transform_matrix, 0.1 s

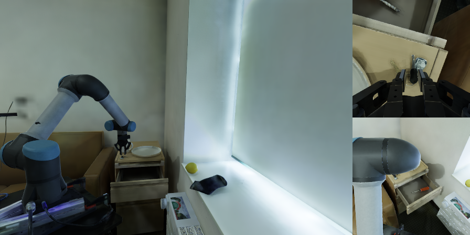R 603 317 242, 1 0 -100, -91 42 -1, 22. Camera -204 -851 713, 78 61 -13, 61 -79 1
matrix: -0.423 -0.906 0.010 0.603 -0.906 0.424 0.005 0.317 -0.008 -0.007 -1.000 0.242; gripper: 0.022

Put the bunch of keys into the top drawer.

matrix: -0.422 -0.906 0.000 0.599 -0.906 0.422 0.001 0.317 -0.001 0.000 -1.000 0.234
